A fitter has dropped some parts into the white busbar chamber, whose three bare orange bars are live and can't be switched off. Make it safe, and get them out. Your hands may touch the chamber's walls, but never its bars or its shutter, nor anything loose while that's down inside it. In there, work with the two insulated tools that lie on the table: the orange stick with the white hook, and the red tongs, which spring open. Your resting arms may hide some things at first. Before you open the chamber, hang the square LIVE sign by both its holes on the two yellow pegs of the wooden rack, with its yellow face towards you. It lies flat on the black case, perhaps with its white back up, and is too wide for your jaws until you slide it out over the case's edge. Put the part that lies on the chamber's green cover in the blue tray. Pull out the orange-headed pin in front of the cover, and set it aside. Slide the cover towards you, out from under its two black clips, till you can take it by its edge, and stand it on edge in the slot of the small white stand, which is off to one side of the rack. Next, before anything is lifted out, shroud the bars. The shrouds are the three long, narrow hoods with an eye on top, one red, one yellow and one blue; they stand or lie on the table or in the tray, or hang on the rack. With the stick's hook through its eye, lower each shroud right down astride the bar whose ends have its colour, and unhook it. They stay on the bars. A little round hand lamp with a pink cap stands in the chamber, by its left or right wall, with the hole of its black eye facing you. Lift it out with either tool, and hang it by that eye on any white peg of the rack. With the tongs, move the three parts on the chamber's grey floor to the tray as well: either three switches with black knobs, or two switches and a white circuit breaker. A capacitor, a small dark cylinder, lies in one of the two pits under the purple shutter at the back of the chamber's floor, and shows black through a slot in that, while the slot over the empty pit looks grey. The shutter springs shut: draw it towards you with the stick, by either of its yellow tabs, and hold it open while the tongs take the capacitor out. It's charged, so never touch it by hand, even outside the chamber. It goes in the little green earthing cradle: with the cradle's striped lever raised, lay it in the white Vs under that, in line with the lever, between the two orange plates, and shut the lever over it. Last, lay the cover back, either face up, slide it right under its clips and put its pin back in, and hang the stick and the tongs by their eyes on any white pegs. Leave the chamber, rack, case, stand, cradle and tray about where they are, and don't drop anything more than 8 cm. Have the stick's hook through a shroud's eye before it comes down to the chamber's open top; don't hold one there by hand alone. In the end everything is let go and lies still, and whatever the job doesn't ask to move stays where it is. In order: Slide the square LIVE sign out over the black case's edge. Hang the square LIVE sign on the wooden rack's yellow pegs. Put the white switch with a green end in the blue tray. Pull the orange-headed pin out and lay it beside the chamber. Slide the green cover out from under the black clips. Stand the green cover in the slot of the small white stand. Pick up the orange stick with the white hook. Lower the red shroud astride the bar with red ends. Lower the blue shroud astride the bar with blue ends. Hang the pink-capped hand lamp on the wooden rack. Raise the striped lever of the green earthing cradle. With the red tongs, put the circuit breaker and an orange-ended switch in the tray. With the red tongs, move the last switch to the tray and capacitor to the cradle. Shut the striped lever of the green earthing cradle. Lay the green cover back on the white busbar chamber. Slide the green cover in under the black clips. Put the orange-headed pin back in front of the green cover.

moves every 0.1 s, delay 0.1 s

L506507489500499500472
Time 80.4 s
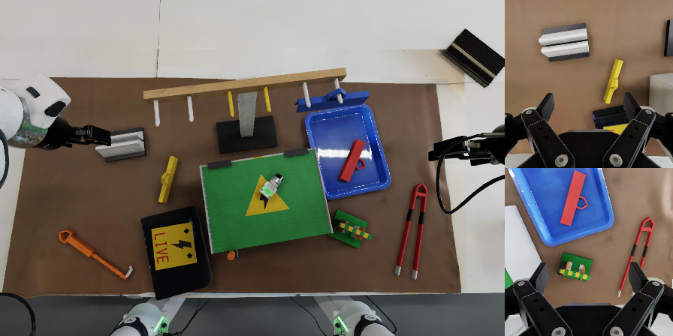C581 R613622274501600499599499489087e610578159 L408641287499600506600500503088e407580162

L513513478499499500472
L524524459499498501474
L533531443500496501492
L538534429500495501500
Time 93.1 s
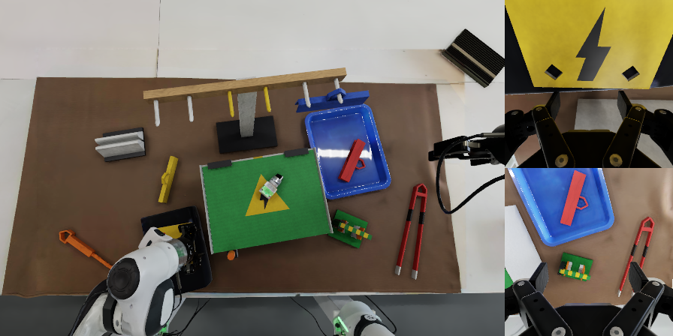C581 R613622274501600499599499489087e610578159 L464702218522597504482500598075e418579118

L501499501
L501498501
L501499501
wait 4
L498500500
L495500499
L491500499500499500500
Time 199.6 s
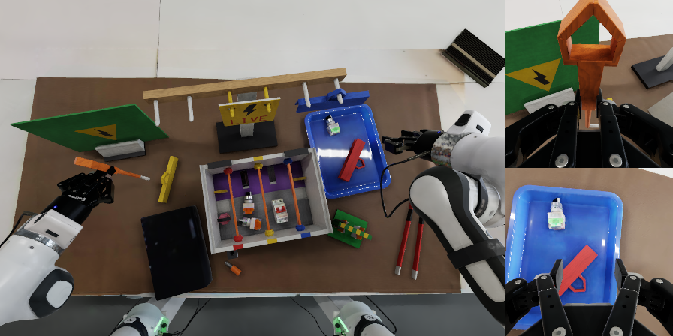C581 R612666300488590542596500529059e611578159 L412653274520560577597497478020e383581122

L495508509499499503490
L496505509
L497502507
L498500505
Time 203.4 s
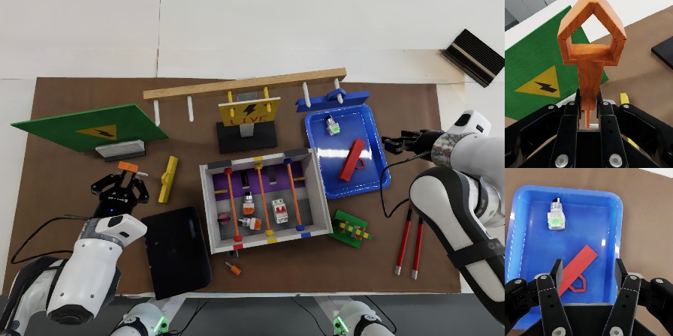C581 R612666300488590542596500529059e611578159 L425660274494556583589540480020e430581125

L514499494504499510490
L511497495504499507490
L509496496504499505490
L506495498503499502490
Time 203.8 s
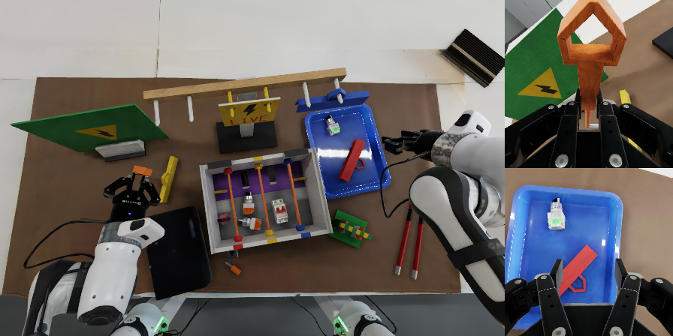C581 R612666300488590542596500529059e611578159 L428662272488553584585549481020e440585123

L504494500
L509495500
L514496499
L519497498
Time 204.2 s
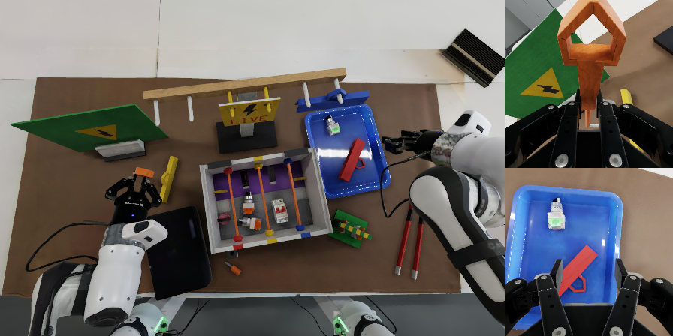C581 R612666300488590542596500529059e611578159 L429662272487553584584550481020e443586121

L521496498
L520495498
L518495498
L516494498
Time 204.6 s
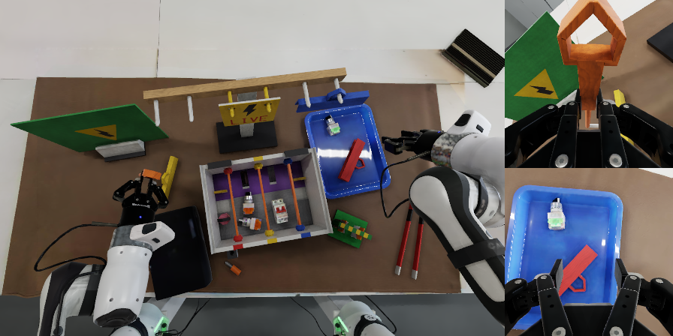C581 R612666300488590542596500529059e611578159 L433663271488553584584550481020e444587120

L515493499
L515493499
L515492500
L516492500
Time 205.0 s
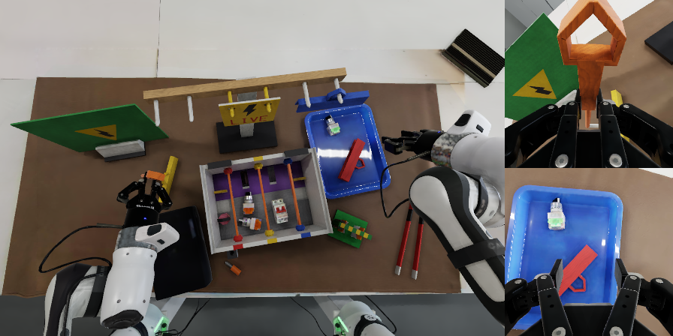C581 R612666300488590542596500529059e611578159 L435664270487552584584551481020e446589119

L517492500
L516492500
L514491501
L512491501
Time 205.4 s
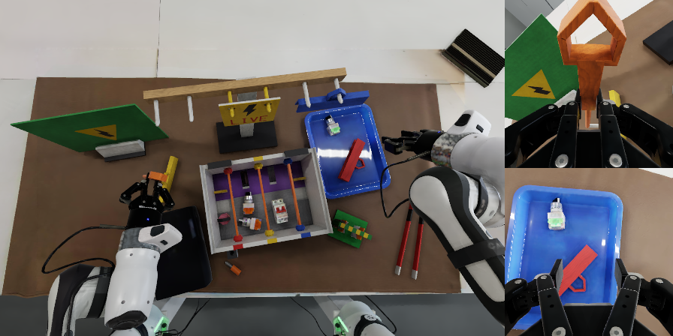C581 R612666300488590542596500529059e611578159 L436664270487552584584551481020e447589118

L511491502
L511492502
L511492502
L510493501
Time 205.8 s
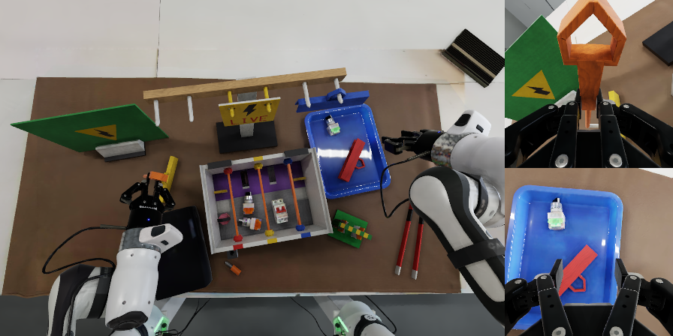C581 R612666300488590542596500529059e611578159 L437663270487552584584550482020e447590117

L507495501
L503497500
hold
hold
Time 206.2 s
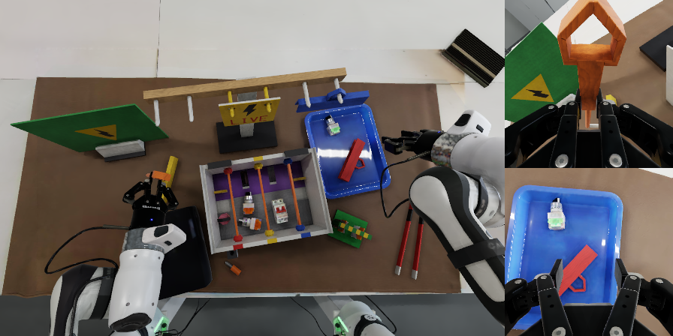C581 R612666300488590542596500529059e611578159 L439661270488551585585550482020e447590116

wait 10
L501501500
L503501500
L504501499
L506501499
L506500499
L507500499
L508499499
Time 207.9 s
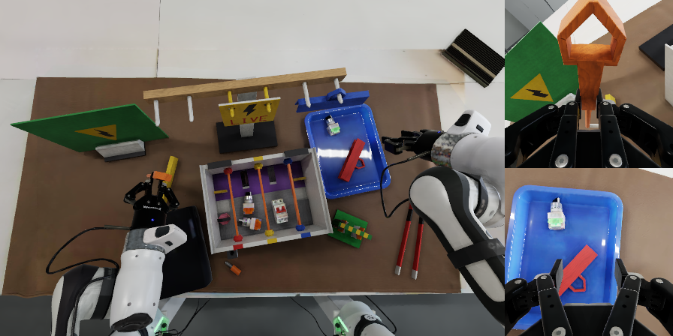C581 R612666300488590542596500529059e611578159 L440662270488552585585550482020e447590116

L509498499
L509497499
L509496499
L509496499
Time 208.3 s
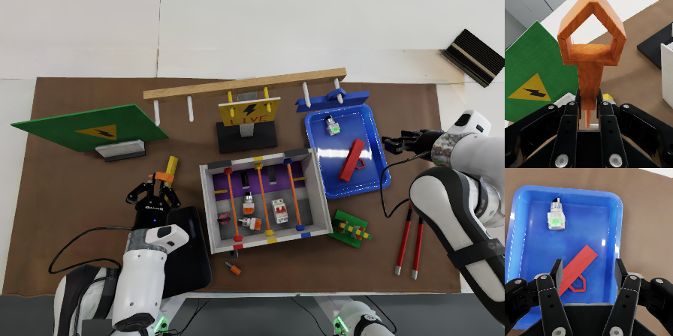C581 R612666300488590542596500529059e611578159 L441663269488552585585549482020e447590116

L510495499
L510495499
L510495499
L510495499
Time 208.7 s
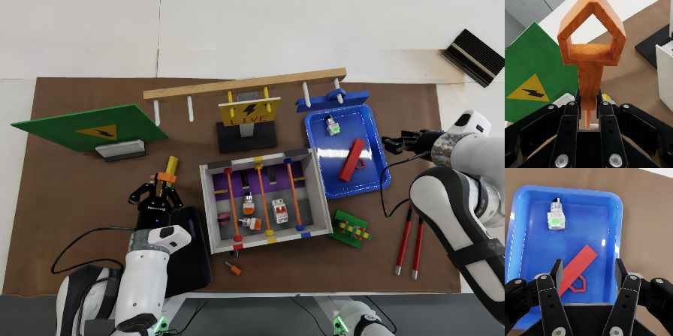C581 R612666300488590542596500529059e611578159 L443663269488552584585549481020e448591115

L509495499
L510495499
L510495499
L507493499500500498490
